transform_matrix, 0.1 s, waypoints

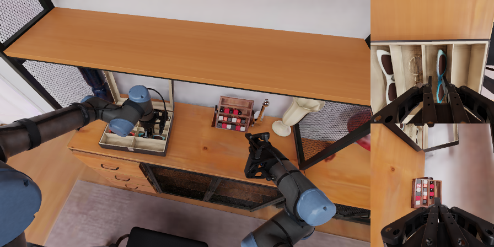R 574 -246 265, 81 39 -44, 47 3 88, 0. L 623 182 46, 0 0 -100, -100 -5 0, 24. Camera 217 -73 855, 52 10 -85, 19 -98 0
right matrix: -0.353 0.468 0.811 0.574 0.922 0.027 0.386 -0.246 0.159 0.883 -0.441 0.265; gripper: 0.000
left matrix: 0.048 -0.999 -0.003 0.623 -0.999 -0.048 -0.001 0.182 0.000 0.003 -1.000 0.046; gripper: 0.024

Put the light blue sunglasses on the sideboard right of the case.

right matrix: -0.352 0.462 0.814 0.574 0.923 0.026 0.384 -0.245 0.156 0.887 -0.436 0.265
left matrix: 0.047 -0.999 -0.001 0.623 -0.999 -0.047 0.000 0.182 0.000 0.001 -1.000 0.044; gripper: 0.025
